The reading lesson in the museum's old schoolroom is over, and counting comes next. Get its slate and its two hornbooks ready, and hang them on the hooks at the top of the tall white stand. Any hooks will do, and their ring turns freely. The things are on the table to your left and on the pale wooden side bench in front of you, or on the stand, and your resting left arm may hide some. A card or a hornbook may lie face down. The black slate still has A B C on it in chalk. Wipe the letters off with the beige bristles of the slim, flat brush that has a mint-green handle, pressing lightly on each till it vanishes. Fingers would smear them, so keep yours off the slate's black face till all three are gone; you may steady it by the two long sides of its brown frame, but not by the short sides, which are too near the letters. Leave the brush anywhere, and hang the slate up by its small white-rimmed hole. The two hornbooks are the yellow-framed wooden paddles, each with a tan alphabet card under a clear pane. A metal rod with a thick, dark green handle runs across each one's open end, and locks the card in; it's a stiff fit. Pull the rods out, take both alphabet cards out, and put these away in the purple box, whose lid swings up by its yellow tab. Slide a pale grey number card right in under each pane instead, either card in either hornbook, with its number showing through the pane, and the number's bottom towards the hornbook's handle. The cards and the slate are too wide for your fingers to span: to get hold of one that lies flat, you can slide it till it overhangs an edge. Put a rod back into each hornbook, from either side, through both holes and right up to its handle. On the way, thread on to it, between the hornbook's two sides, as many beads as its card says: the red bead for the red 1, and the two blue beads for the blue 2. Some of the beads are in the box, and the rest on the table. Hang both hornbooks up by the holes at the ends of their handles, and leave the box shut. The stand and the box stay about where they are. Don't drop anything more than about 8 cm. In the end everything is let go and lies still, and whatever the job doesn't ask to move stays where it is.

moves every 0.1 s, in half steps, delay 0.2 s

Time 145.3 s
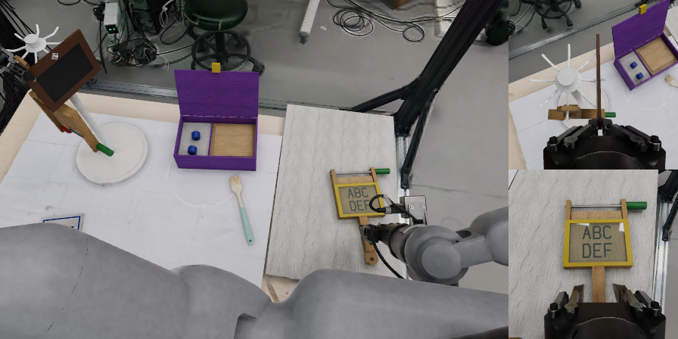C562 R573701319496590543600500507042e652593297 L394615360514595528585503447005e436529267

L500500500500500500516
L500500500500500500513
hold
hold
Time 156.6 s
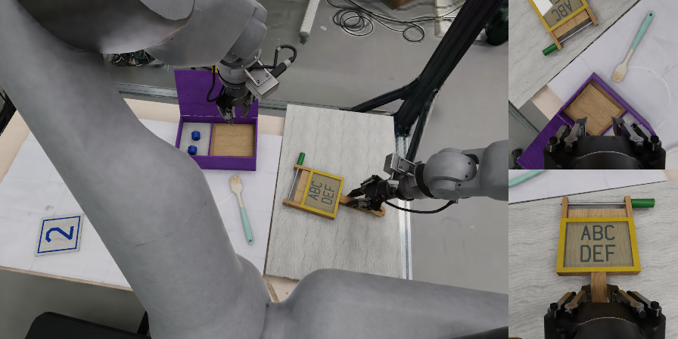C562 R559712340455588513530501595022e649579297 L490659369499599514422508438036e470524295

R497500503 L539536499500524500500
R497500503 L540534497499522502500e497522529
R497500503 L550540505503530503500e498528536
R497500503 L544532503502524501500
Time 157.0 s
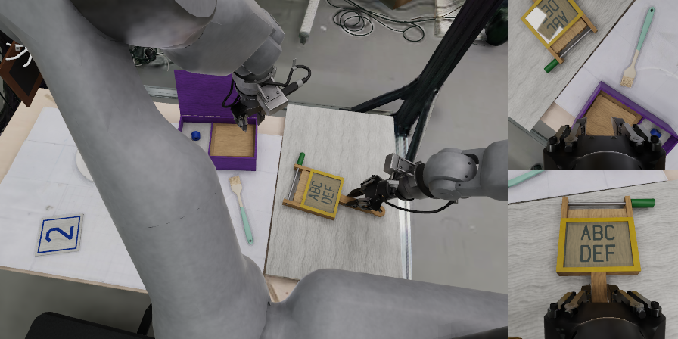C562 R559712340455588513530501595022e649579297 L498667369500599516412508453036e472527300

R497500503 L542534502502524501500
L549540507504530501500
R497500503 L540532501500522500500e499528530
R497500503 L540532503502522501500e494532530
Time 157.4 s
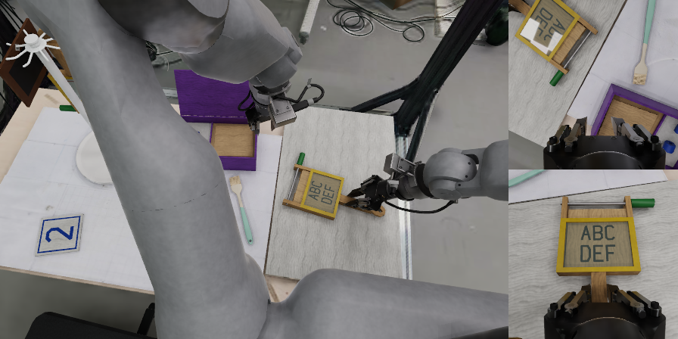C562 R559712340455588513530501595022e649579297 L508674370502598518404507472036e474531306

L550540509504530501500
R497500503 L542532502502522501500
R497500503 L542532504502522501500
R497500503 L548538509503530503500e505542536
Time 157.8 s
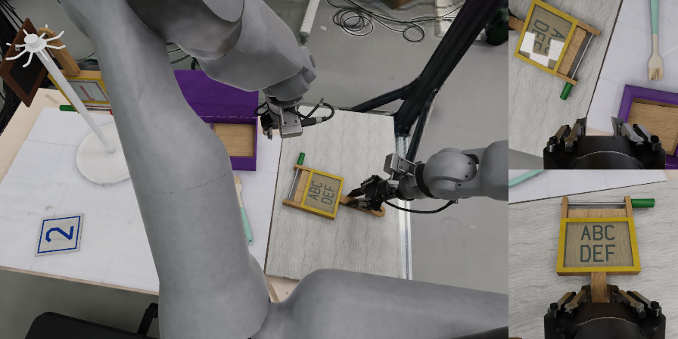C562 R559712340455588513530501595022e649579297 L516681370504598518401506490036e476537313

L540532501501524503500e492540531
R497500503 L542530502501520498500
L541532506502524501500
L540534503502524501500
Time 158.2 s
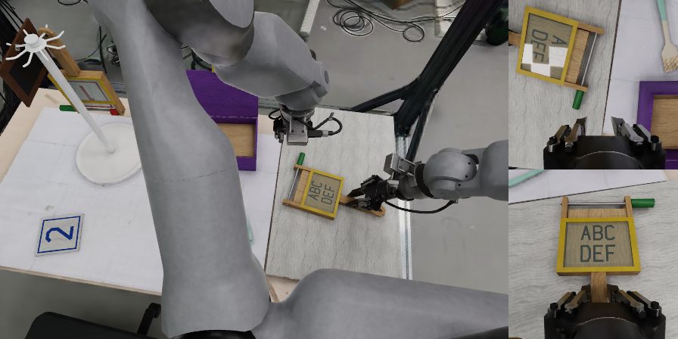C562 R559712340455588513530501595022e649579297 L524688371505598519400504508036e478544319

L525518503500512500500e486532518
R497500503 L518514503500508500500e475532518
L524514505501512498500
L523516501500512500500
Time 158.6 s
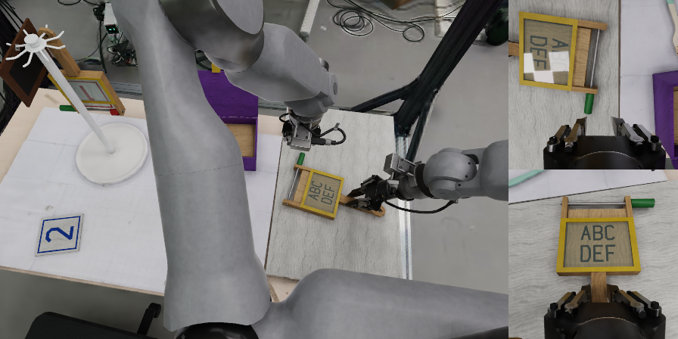C562 R559712340455588513530501595022e649579297 L530693371507598519402503522036e480549323

L518512503502508501500
L516508504502508501500e485524511
L514508503500506500500e476528512
L514508501499504497500
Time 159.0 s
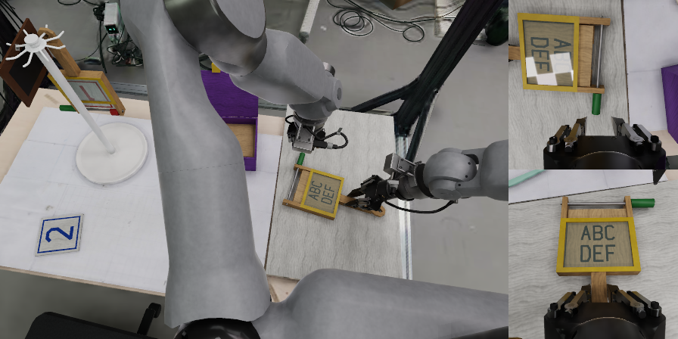C562 R559712340455588513530501595022e649579297 L534696371507598519404502529036e480553325

L512506503501506498500
L511506504503506499500
L509506504e489518506
L506502502e487516506
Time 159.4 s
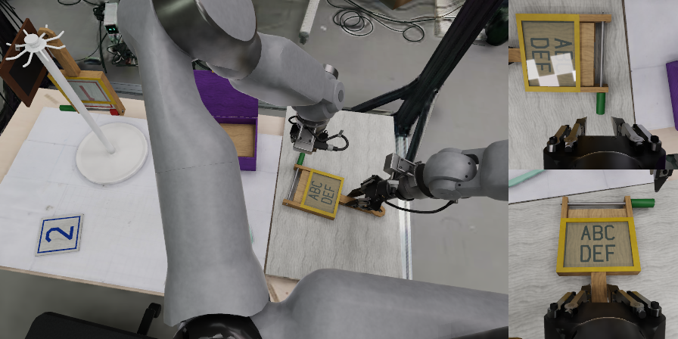C562 R559712340455588513530501595022e649579297 L536698371509598519406502533036e477556326

hold
hold
hold
hold
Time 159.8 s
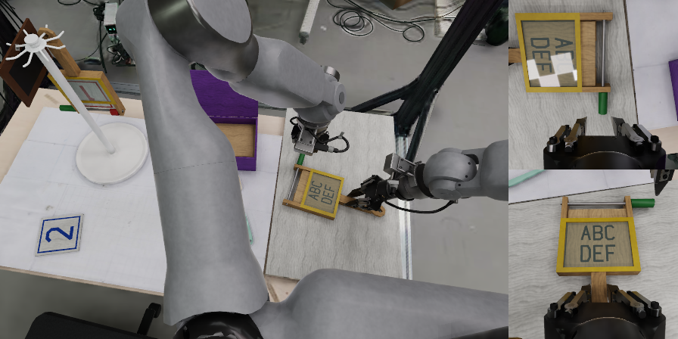C562 R559712340455588513530501595022e649579297 L537698371509598519406502534036e476559327

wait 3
L493520495
L486538492500502500500
L482544486
L487530488
L494524493
L498524499e490528509
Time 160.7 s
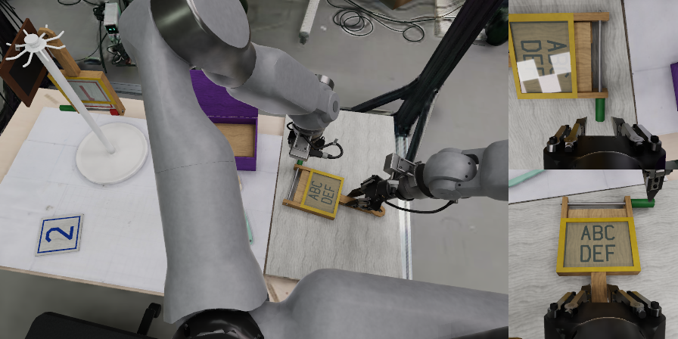C562 R559712340455588513530501595022e649579297 L535704371509598519406502535036e476562329

L497524501e487530510
L502514501
L502510501
L501512503
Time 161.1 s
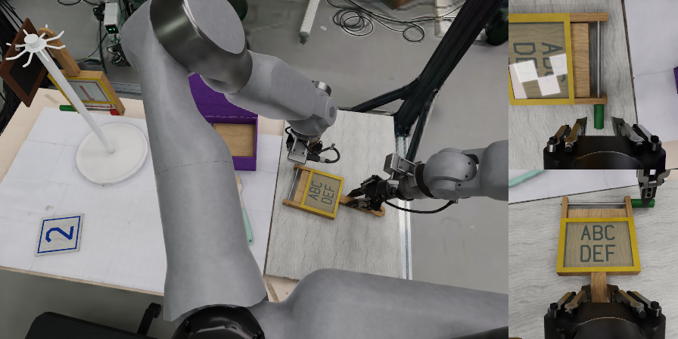C562 R559712340455588513530501595022e649579297 L535708370509598519406502535036e474566330

L502514501
L502514501
L501514503e493520506
L500510500e490518504
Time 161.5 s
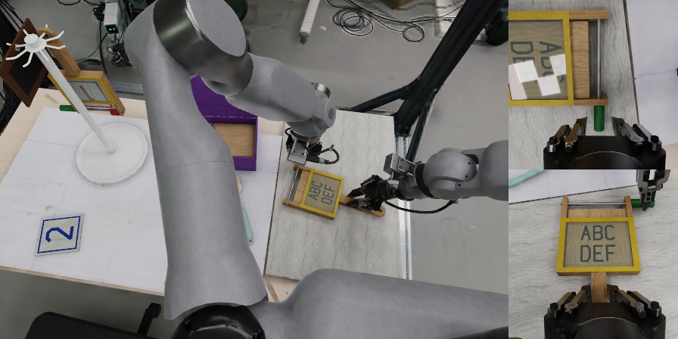C562 R559712340455588513530501595022e649579297 L535710371509598519406502535036e474568331

L501504498498500499465
L503502499500502500465
L502500501500500500477
L501500498500500500486
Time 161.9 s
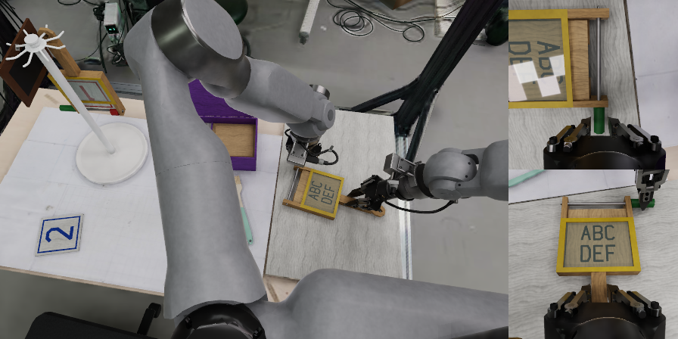C562 R559712340455588514530501595022e649579297 L535712371509598519407502535020e473570331

L501502498500500500486
L501502498500500500486
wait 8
L503498508
L508496518
L514496536
L517496550
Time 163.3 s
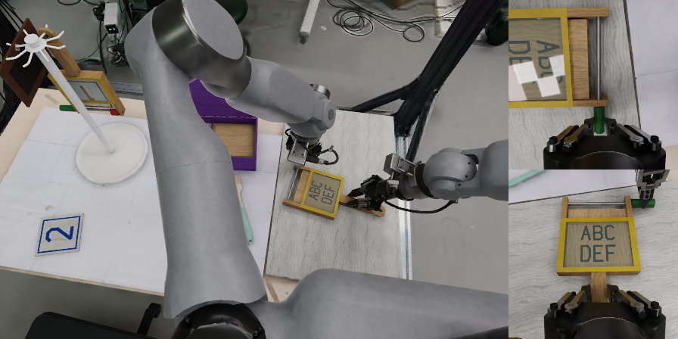C562 R559712340455588514530501595022e649579297 L535712372509598519407502536016e474571332

L522496563
L526496571
L518496552e508526507
L518496552e508528507
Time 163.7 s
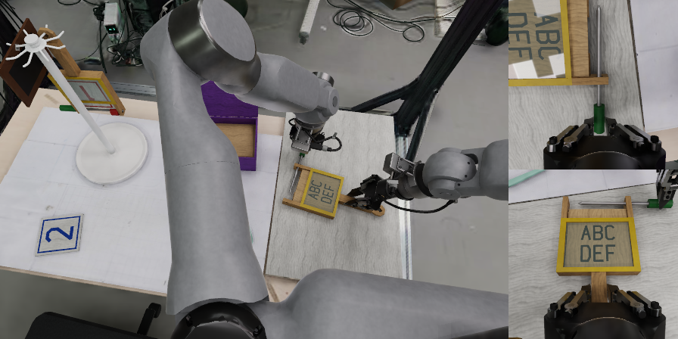C562 R559712340455588514530501595022e649579298 L538712381509598518407502536016e478573333

L523498561
L520494553
L516494547
L514498545
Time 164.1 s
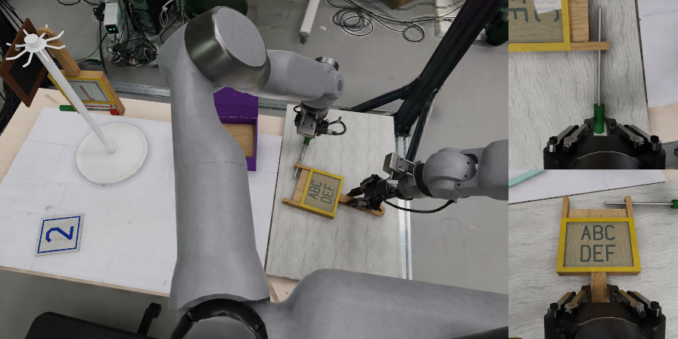C562 R559712340455588514530501595022e649579298 L542712391509598518407502536016e482578335

L516496547
L512496535
L510496528e505524504
L509498525e501524503
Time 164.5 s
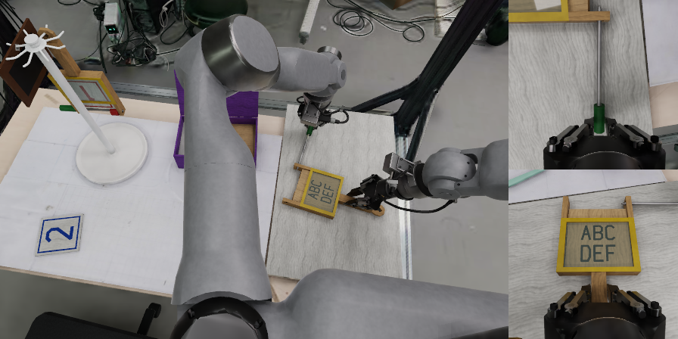C562 R559712340455588514530500595022e648579298 L544712399509598518407502536016e486582336

L509500521
L504500517
L506498511
L503502508
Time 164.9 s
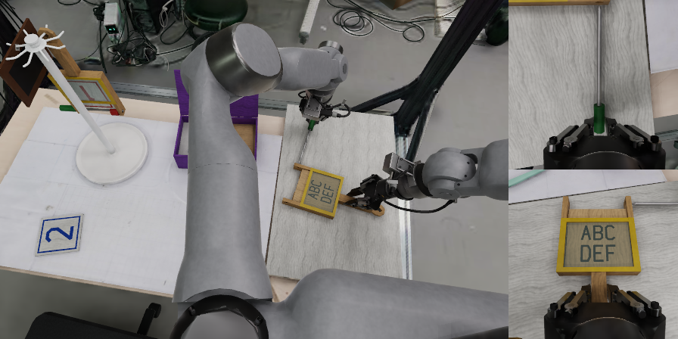C562 R559712340455588514530500595022e648579298 L546712403509598519407502535016e487586336

L503508508
L502510505
L501506503
Le493510501
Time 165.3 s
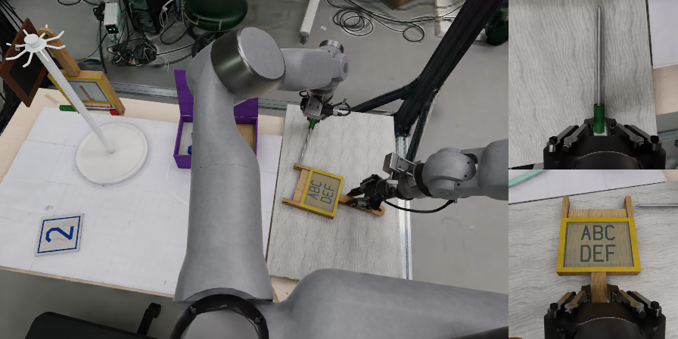C562 R559712340455588514530500595022e648579298 L547713405509598519407502535016e488587336

Le493510501
hold
hold
hold
